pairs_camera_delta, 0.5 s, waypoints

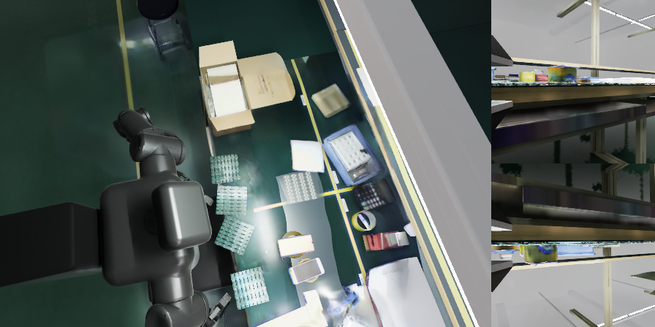R -79 555 1089, 68 -69 23, 1 -31 -95, 32. L -167 173 1217, 88 45 -14, -1 32 95, 37. Camera 1213, 0 -32 -95

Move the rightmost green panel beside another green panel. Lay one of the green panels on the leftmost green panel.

R: position x=+41 y=-27 z=+10 rotation rx=-0.2 ry=+4.9 rz=+14.4 grip=+1 | L: position x=+49 y=+17 z=-5 rotation rx=+0.0 ry=+0.1 rz=-0.1 grip=-1
